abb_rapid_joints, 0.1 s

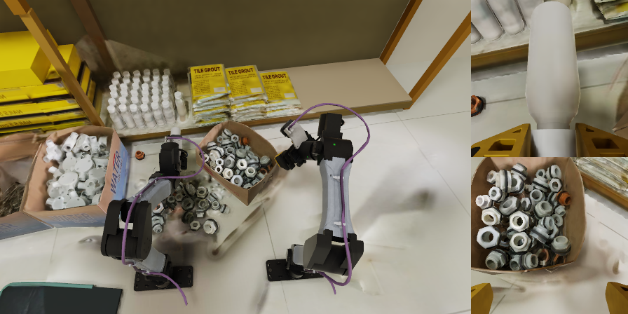R joints -13 77 85 -65 -34 -46, 322 -211 289, 57 44 -70, 67 -74 7, 77. L joints -9 90 48 11 -14 4, 443 199 139, 86 11 -50, 2 -98 -18, 27. Camera -152 -10 968, 56 -4 -83, -6 -100 0
T_ROB_R: MoveAbsJ [-13.2,77.0,84.7,-64.9,-34.0,-46.5], vmax, fine, tool0;
T_ROB_R: g_MoveTo 76.5;
T_ROB_L: MoveAbsJ [-9.2,89.7,47.8,10.8,-14.1,3.7], vmax, fine, tool0;
T_ROB_L: g_MoveTo 27.1;

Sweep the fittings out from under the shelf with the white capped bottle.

T_ROB_R: MoveAbsJ [-11.7,81.1,84.3,-62.3,-44.1,-58.8], vmax, fine, tool0;
T_ROB_R: g_MoveTo 72.9;
T_ROB_L: MoveAbsJ [-7.0,80.9,46.9,7.7,2.6,17.1], vmax, fine, tool0;
T_ROB_L: g_MoveTo 16.3;
